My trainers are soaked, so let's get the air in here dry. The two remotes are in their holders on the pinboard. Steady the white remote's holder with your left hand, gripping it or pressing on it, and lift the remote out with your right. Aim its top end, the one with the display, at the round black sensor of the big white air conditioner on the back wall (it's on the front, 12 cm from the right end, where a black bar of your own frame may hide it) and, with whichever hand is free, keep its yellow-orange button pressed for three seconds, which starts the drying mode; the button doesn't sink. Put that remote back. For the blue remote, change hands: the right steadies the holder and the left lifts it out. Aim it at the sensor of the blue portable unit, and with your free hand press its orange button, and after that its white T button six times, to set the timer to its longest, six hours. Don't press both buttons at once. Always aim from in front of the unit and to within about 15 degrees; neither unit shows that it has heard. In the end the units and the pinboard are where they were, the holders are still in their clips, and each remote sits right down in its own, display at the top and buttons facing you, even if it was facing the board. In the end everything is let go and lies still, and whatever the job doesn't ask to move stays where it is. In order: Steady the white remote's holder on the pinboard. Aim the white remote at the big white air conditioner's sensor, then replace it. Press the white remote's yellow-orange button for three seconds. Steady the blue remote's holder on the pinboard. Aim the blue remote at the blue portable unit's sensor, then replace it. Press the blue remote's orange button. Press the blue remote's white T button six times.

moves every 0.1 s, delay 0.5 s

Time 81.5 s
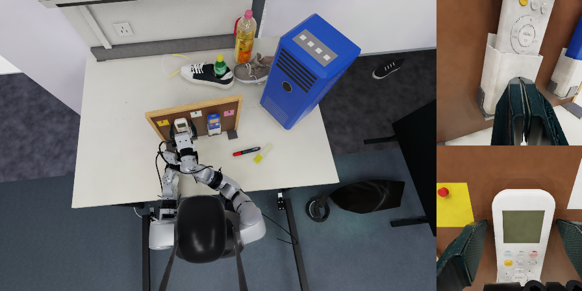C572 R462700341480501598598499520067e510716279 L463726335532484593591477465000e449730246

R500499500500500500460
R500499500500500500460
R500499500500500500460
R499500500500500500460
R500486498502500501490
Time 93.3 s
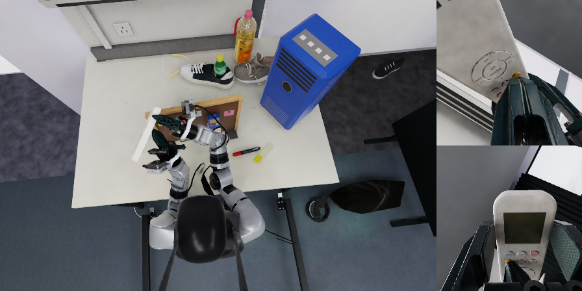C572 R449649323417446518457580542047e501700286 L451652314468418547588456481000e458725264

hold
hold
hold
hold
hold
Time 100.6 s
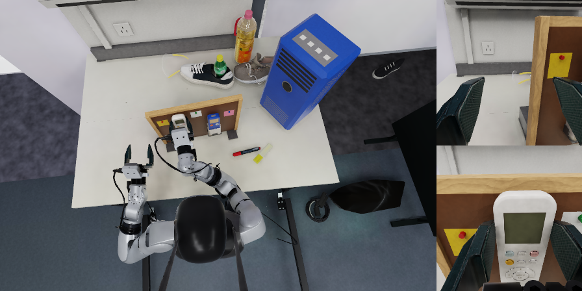C572 R462688339480502598598499520047e506710282 L428693317498483599600500502065e421713228

R500511501
R500511501
R500511501
R500509501
R500510500
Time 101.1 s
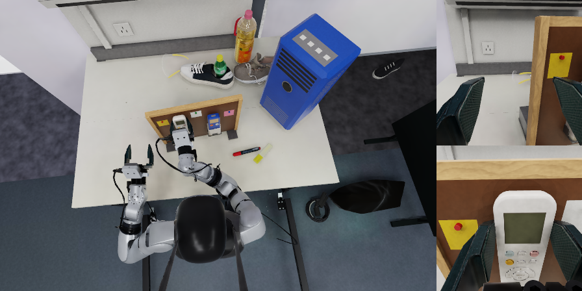C572 R462692340480503598598500520047e506712282 L428693317498483599600500502065e421713228

R500510500499500500490
R501511501
R501510501
R500511501499500499490
R500510501
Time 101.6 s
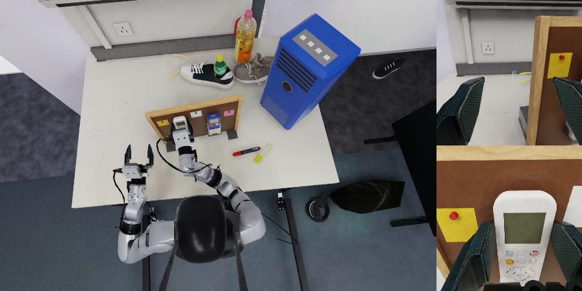C572 R462695340480504598598499520047e507713281 L428693317498483599600500502065e421713228

R500511501
R500510500
R500506500
R501504500
R501504500
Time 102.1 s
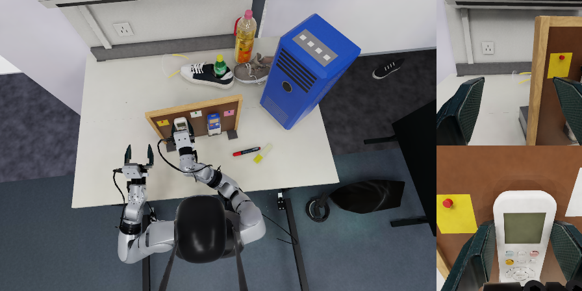C572 R462699341480505598598499520047e508714280 L428693317498483599600500502065e421713228

R501504500
R501504500
R501504500
R501504500
R501503500
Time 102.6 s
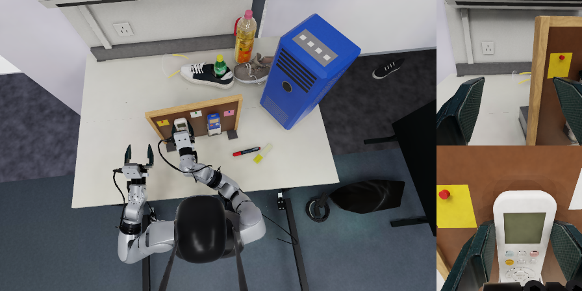C572 R462700341480505598598500520047e508715280 L428693317498483599600500502065e421713228

R500503500
R500503500
R500503500
R500503500
R500503500
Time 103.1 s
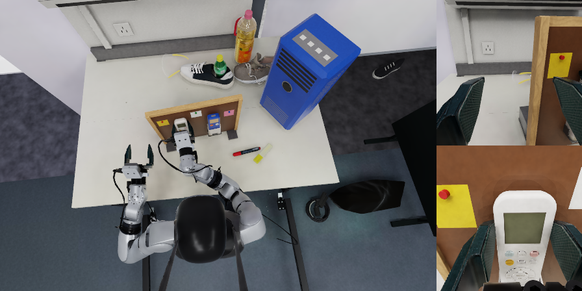C572 R462700341480505598598500520047e509715279 L428693317498483599600500502065e421713228

R500502500
R500502500
R500502500
R500501500499500500520
R500501500499500500520
R500499500499500500517
R499489500502500503500
R502489485502500503500
R505489471502499503500
R512496472503495506500 L514502505498502498500
R517501482504492509500 L528504511497503496500
R515502490504492510500 L534505512496505495500
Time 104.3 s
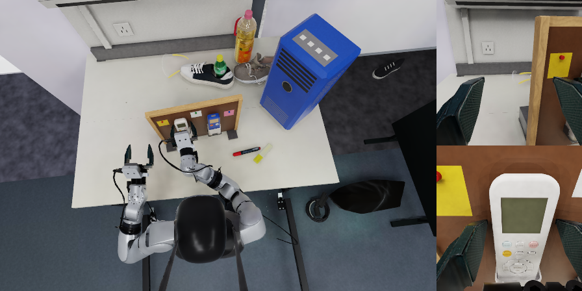C572 R462704341480509598598498520065e510717278 L428693317498483599600500502065e421713228

R511499492504490512460 L537508512495505495500e497503523
R514502495503490513460 L538510512495504495500e499504526
R518505497502490513460 L543509513495505495500
R511498497502493511468 L530508508496504496500
R512496499503494511480 L531509507495503498500
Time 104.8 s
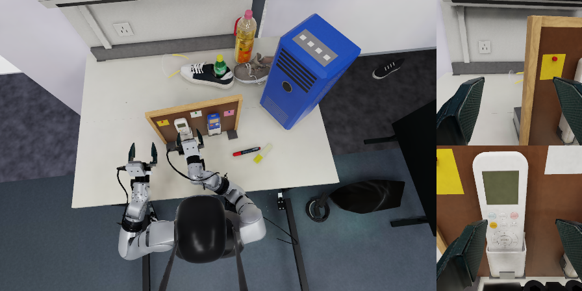C572 R470707333477508597597503523065e517722274 L434693319500485599600497500065e421714233

R515500499503493512500 L535508508495502499500
R522506500502493512500 L544505510496503498500
R514498500503495510500 L531507506496502500500
R514499500503495510500 L530506505497501502500
R518502500502494510500 L532506507496499503500
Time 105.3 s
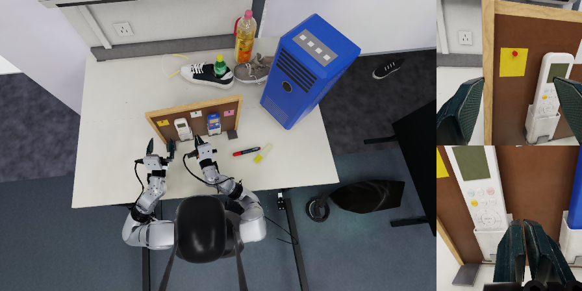C572 R475712332465504593593515535000e530726267 L447696324502491600600491497065e423716245

R524507501502494511500 L541504509497500502500
R516499502503496509500 L529507506497500503500
R516500501503496509500 L529506506498499504500
R519503500503495509500 L533504508498498505500
R524507501502496510500 L539502509499498506500
